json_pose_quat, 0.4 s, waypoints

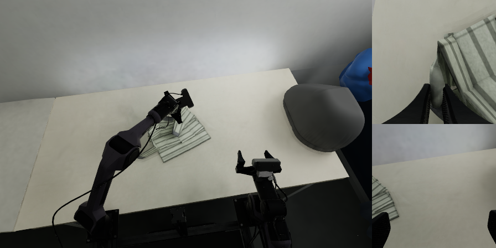R 175 -310 198, 95 -4 -30, -6 -100 -7, 100. L 489 -20 102, 52 -11 -85, -82 -34 -46, 11. Camera -121 -36 968, 51 -3 -86, -8 -100 -2
{"right": {"position": [0.175, -0.310, 0.198], "rotation": [0.010, -0.803, 0.045, -0.594], "gripper": 0.100}, "left": {"position": [0.489, -0.020, 0.102], "rotation": [0.111, -0.779, 0.563, -0.251], "gripper": 0.011}}

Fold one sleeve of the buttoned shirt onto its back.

{"left": {"position": [0.491, -0.021, 0.069], "rotation": [0.104, -0.780, 0.570, -0.235], "gripper": 0.000}}
